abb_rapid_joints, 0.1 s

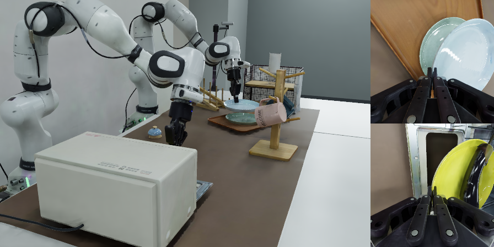R joints 10 8 2 -116 -28 112 30, 542 -388 109, -4 -45 -89, -2 -89 45, 5. L joints -18 -7 22 -138 -31 138 -2, 517 454 93, 22 -34 -91, 52 -75 41, 5. Camera 999 -1325 537, -38 87 -30, 92 40 0
T_ROB_R: MoveAbsJ [10.4,7.6,1.9,-116.0,-28.4,112.2,29.7], vmax, fine, tool0;
T_ROB_R: g_MoveTo 4.6;
T_ROB_L: MoveAbsJ [-18.1,-6.7,21.8,-138.0,-31.4,138.4,-2.3], vmax, fine, tool0;
T_ROB_L: g_MoveTo 4.6;

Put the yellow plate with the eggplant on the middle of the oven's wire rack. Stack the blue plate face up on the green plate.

T_ROB_R: MoveAbsJ [8.8,3.7,0.2,-121.5,-31.3,116.2,28.0], vmax, fine, tool0;
T_ROB_R: g_MoveTo 0.0;
T_ROB_L: MoveAbsJ [-18.6,-3.6,22.1,-138.5,-37.7,141.9,1.2], vmax, fine, tool0;
T_ROB_L: g_MoveTo 0.0;
